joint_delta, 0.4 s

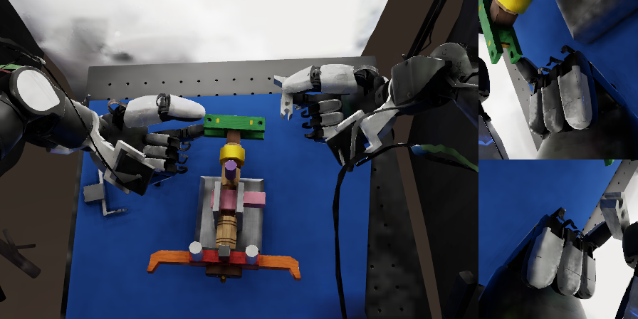R joints -19 -87 116 31 -50 34, 584 -63 95, 69 72 -1, -4 5 100, 11, tips 47 92 64, 49 54 69, 27 75 4, 40 74 -11, 54 71 -26. L joints 22 -84 115 135 -61 152, 533 66 94, 62 -78 5, 0 -7 -100, 34, tips 29 -106 72, 29 -48 75, 13 -73 13, 26 -76 -3, 41 -77 -15. Camera 174 17 684, 46 -1 -89, -2 -100 0

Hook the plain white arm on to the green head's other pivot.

R517469515455487537489t500500500i500500500 L572592387296607357506t500500500i500500500m500500500
